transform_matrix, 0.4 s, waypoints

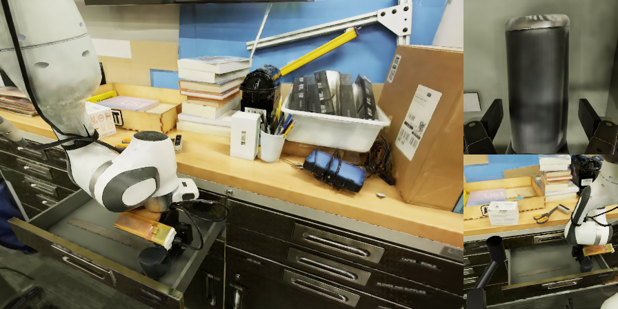R 473 -10 -211, 1 0 -100, 18 -98 1, 80. Camera 182 -379 329, 75 46 -47, 53 -85 3
matrix: 0.984 0.178 0.015 0.473 0.178 -0.984 -0.003 -0.010 0.014 0.005 -1.000 -0.211; gripper: 0.080

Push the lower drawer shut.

matrix: 0.983 0.185 -0.011 0.419 0.185 -0.981 0.051 -0.015 -0.002 -0.052 -0.999 -0.119; gripper: 0.040
